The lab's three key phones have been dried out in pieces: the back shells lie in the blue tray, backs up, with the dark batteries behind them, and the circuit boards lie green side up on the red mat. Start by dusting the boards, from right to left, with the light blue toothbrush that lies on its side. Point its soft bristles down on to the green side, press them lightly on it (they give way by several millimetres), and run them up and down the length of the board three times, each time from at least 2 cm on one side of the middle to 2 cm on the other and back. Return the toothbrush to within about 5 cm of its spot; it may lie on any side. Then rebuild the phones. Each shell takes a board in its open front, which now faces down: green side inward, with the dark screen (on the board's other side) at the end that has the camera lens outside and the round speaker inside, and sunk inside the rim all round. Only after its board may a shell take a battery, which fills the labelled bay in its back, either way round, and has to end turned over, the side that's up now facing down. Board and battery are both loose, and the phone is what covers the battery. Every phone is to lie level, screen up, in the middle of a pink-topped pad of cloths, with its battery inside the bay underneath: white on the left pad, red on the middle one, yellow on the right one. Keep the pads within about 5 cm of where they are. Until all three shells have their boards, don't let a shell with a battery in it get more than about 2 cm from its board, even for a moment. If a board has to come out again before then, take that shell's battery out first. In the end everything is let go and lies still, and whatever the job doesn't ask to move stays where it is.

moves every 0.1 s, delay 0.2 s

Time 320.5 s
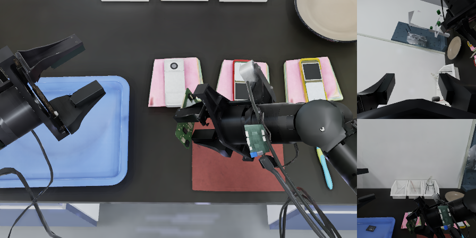C568 R502649308422559522451421537041 L472610314579503561512597479071

R495440495503501523490 L529494497499512500500
R497438493504500524490 L531494495499512500500
R498437493504500524490 L532494493500513500500
R499438492504499523490 L530494492500512500500
R499450493503499518490 L521494493500508500500
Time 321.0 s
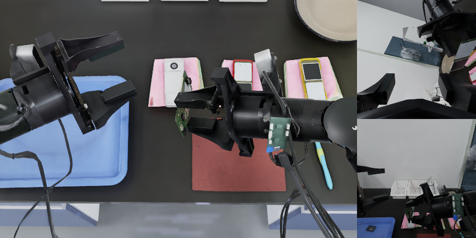C568 R501633307411539525471411535041 L484611314588506546507596473071

R499456493503499516490 L511493493502505499500
R500459493503499515490 L504492494502502499500
R501460493503499515490 L502492494
R501461492502498515490 L502492494
R500464492502498514490 L501491494
